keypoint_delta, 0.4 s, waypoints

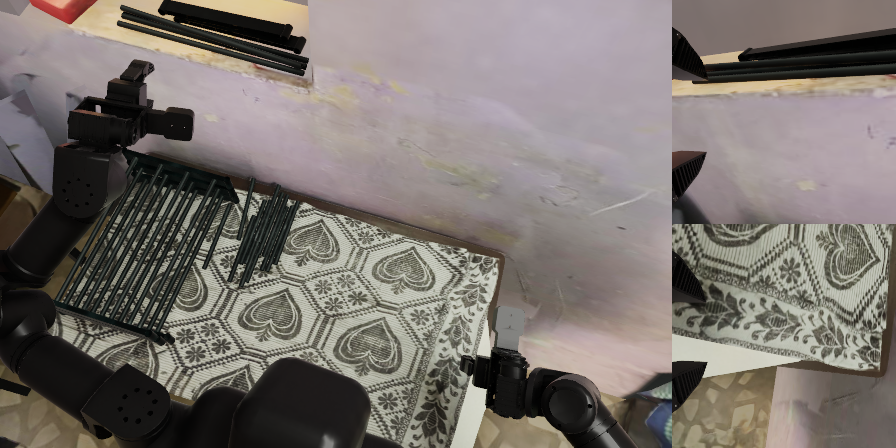R 298 1116 223, 5 94 33, 99 0 -16, 48. L -365 818 696, -2 55 84, -19 82 -54, 59. Camera 1303, 0 90 44, 100 0 0

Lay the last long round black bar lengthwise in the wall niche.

done
